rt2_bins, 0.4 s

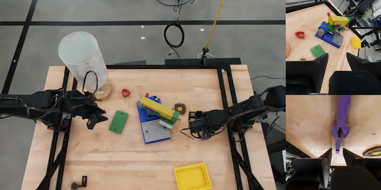R 67 -297 18, 51 -5 -86, 6 100 -3, 27. L -4 199 213, -1 -76 -65, -77 -41 49, 45. Camera -271 15 1049, 40 1 -92, 1 -100 -1

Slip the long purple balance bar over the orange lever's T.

0 129 128 126 128 128 128 173 128 128 128 128 128 128 108
